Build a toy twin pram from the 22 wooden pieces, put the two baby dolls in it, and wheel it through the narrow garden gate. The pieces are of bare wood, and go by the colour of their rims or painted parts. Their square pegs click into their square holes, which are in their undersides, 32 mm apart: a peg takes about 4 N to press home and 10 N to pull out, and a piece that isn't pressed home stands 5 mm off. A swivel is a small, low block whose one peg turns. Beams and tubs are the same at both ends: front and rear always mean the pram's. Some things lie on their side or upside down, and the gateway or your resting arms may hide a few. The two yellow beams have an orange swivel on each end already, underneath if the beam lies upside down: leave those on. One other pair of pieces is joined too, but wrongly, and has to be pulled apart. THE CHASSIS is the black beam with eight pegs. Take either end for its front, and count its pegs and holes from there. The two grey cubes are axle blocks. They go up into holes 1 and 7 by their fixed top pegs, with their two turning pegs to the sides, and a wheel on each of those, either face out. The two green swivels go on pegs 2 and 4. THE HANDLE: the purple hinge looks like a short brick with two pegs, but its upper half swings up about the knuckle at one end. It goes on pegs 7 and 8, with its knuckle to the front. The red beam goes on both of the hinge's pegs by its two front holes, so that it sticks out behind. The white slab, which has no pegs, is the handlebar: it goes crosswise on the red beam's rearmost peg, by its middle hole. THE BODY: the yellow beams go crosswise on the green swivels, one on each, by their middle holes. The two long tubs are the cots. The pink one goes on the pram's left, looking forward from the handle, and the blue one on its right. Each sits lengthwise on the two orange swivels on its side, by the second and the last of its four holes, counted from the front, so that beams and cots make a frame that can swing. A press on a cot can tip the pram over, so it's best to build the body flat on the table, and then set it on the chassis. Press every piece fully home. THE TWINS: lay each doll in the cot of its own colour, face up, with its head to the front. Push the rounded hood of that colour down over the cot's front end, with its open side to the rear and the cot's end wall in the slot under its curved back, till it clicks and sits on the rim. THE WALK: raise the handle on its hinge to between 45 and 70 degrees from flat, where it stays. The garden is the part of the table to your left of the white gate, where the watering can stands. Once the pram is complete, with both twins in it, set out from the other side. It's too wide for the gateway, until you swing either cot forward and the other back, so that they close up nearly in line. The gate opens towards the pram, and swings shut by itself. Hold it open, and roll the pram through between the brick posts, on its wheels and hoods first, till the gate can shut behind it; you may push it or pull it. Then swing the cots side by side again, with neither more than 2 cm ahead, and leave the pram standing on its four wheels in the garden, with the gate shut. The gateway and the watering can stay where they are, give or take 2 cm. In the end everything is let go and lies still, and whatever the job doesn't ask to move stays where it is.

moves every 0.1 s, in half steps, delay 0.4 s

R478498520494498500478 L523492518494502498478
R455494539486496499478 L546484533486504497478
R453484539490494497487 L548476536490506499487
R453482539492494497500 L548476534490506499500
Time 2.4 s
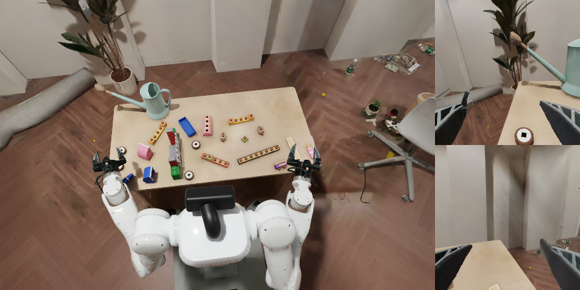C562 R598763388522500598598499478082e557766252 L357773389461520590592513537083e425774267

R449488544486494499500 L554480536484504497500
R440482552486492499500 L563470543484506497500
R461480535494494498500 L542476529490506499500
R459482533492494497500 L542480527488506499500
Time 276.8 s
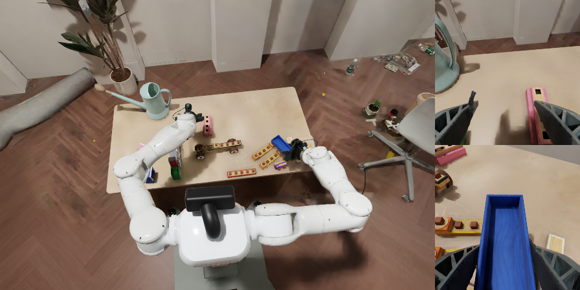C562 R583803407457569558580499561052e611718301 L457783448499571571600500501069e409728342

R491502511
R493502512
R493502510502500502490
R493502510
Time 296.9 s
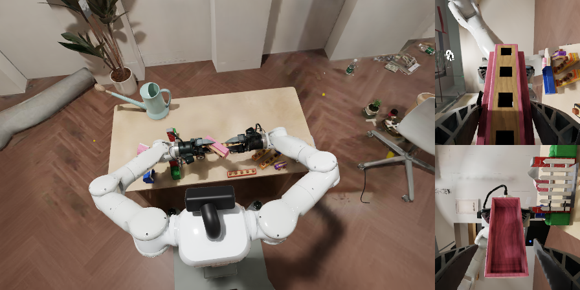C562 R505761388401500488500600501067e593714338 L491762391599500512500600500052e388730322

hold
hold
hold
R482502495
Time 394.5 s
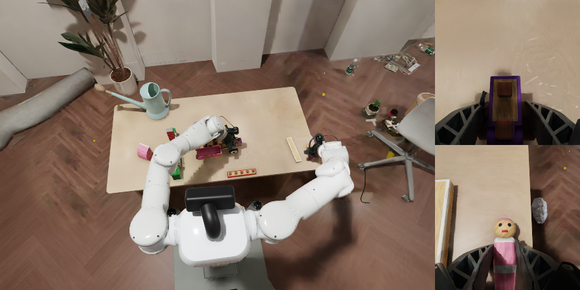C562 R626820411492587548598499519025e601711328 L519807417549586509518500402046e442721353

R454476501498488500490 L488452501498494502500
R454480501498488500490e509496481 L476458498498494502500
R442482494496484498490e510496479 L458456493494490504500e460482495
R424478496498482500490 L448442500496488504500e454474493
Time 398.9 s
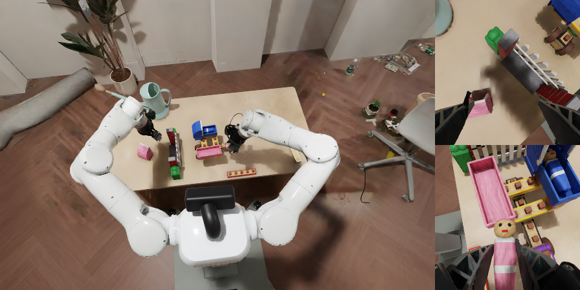C562 R505778398457590502510503599024e584690344 L410773407513599508583494444079e397679329

R452488495502486504490e477510516 L454534497497490508500
R452498495502486504490e477516518 L462536495498490506500
R448504494502486504490 L462540499500490504500
R446504492500484504490 L460542495500490504500
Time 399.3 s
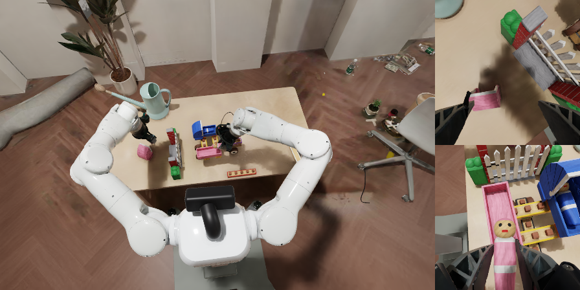C562 R494775396454589497498502600024e578689348 L400781406510599509587495451079e396682330

R456502493500486504490 L464534497500490504500
R472502498502492502490 L478522498500494502500
R486512497 L488520499500496502500e511502511
R494520500500498502490 L494520502e513502513
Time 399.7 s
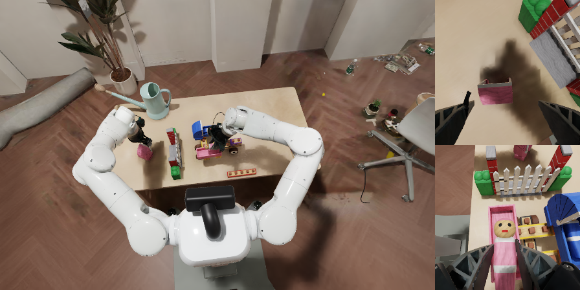C562 R485774395452588493488501599024e573691351 L393789405506599508590498457079e395685331

R498522500 L492520499500498504500
R500520500500498500490 L492516501
R498516500 L496514502500498502500
R498516498 L498514502
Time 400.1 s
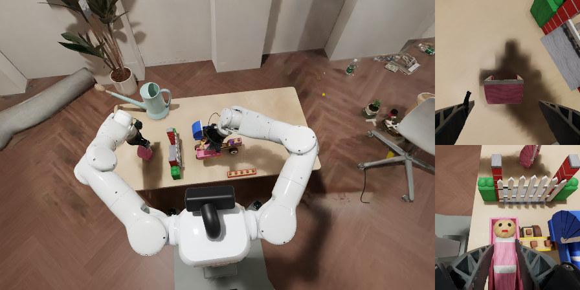C562 R481776395451587492484500599024e570692353 L391794405505600508592498460079e396688332

R500516500500498500490 L500514502500496502500
R500516500e500518504 L498512502
R500510500e502516502 L500506502e511498509
R498504498 Le511496509
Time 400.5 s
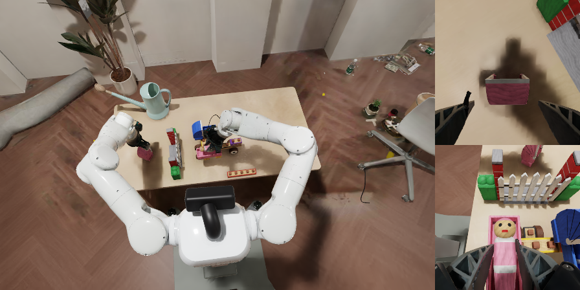C562 R481779395451587492484500599024e569694354 L389797404504600508592500462079e396689334

L498498502
L498496502
L500496504
L500498504
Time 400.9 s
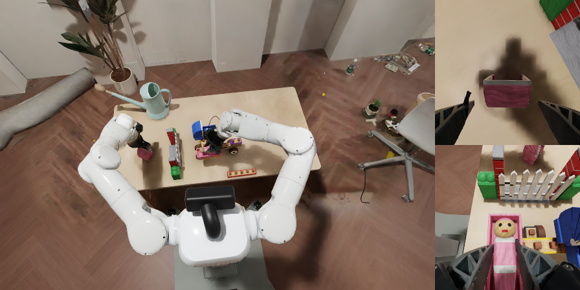C562 R481781395451587492482500598024e569696354 L389799404503600508593500463079e397690335

hold
hold
hold
hold
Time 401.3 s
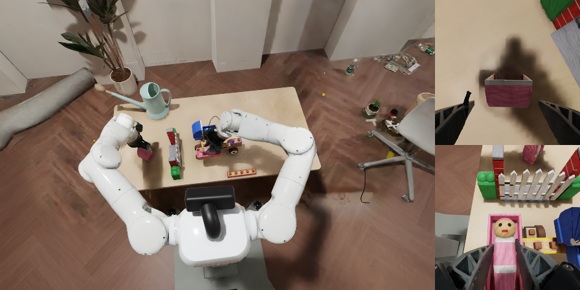C562 R481781395451587492482500598024e569696354 L389799405503600508593500463079e398689335

R500510500500500504490
R500518500
R502516500498500504490
R500514498
R500514500500500504490
R500516500
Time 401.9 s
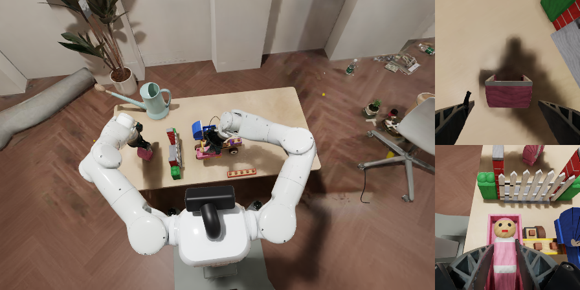C562 R481782395450586491482499598025e570697354 L389798405503600508593500463079e398689335

R502512500
R500512500
R500512500
R500510498
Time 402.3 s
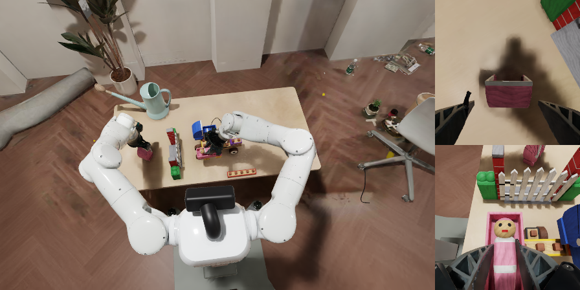C562 R481785395447585491482500598025e570699354 L389799405503600508593500463079e398689335

R498504498
hold
hold
R498502500500498502514
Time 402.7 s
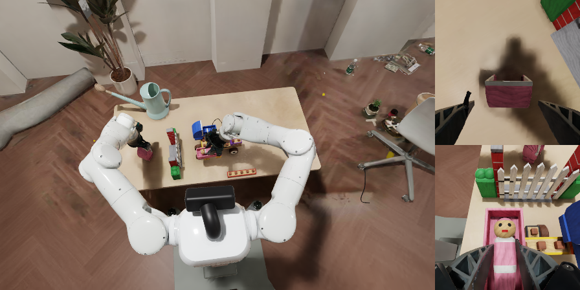C562 R481787395447585491483500598025e570700354 L389799405503600508593500463079e398689335

R498502500500500502506
hold
hold
hold
hold
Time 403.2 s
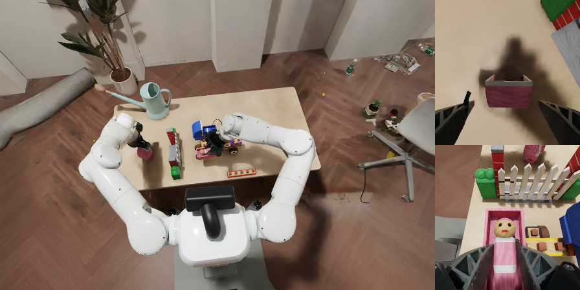C562 R481787395447584491482499598032e570700355 L389799405503600508593500463079e398689335

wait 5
L504506502
L508512507500502500500
L506526506
L502534504
L500528500
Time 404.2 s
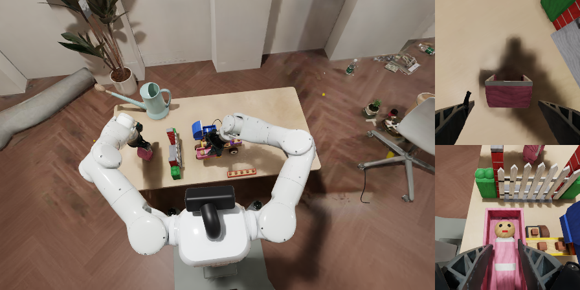C562 R481787395447584491483500598030e570700355 L389799405503600508593500463079e398690336

L500520502
L502518504
L500520500
L500516502
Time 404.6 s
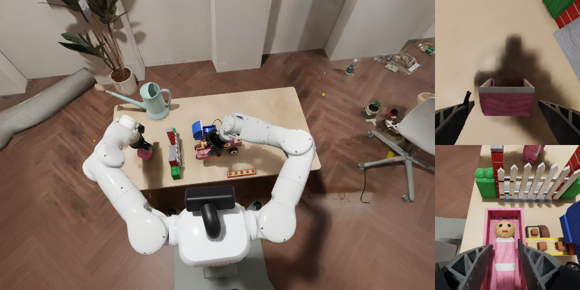C562 R481787395447584491483500598030e570700355 L390805405503600508593500462079e399693337

L500512502
L502512502
L502514502
L500512502
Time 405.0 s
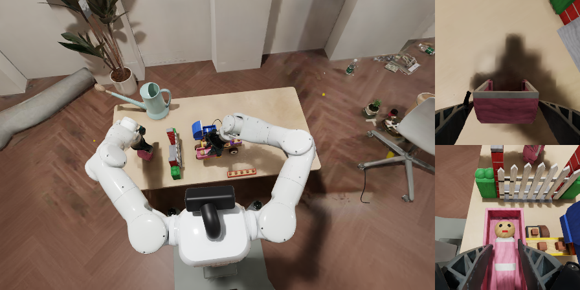C562 R481787395447584491483500598030e570700355 L390808405503600508593500462079e399696338

L500506502500500500460
L500502502500500500460
L502500502500500500460
L502500502500500500460
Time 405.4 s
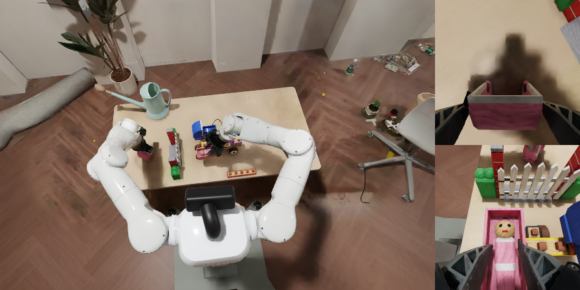C562 R481787395447584491483500598030e570700355 L390811405503600508593500462079e400698339

L502500500500500500460
L502500500500500500460
hold
hold
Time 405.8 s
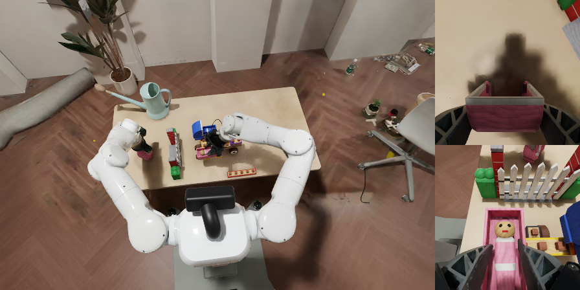C562 R481787395447584491483500598030e570700354 L390811406503600508593500462061e400698339

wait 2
R500464500498502498500 L500462500
R500428500496506496500 L502424500
R525440510498514494500 L500410504502502500490
R555476514497518492500 L504422498
R573498513495522490500 L504426496500504500490
R547498509496514494500e531506484 L502450498
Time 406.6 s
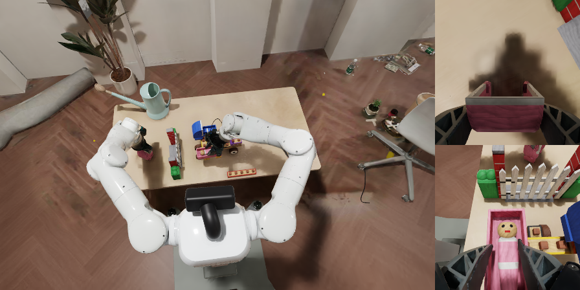C562 R481781394448585490485502599030e572698354 L391804406503600508593500462061e400694338

R547504509496514496500e531514484 L516458497500512500490
R560514508494518494500 L533456490498520500490
R573520511495522492500 L544444495500526500490
R546512507498514494500 L526464496500516502490
